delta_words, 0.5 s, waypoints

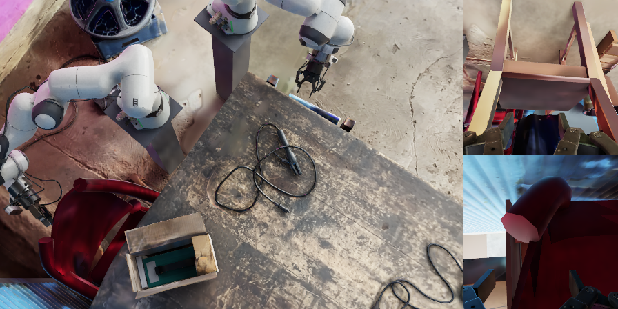R -729 2098 206, 67 13 -73, -7 99 12, 88. L 344 2301 849, -31 62 -72, 92 0 -39, 57. Camera 2015, 0 97 23, 100 0 0

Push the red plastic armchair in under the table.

R right 20 up 9 away 33 tipnear 1 ccw 1 tipleft 1 L right 0 close 1
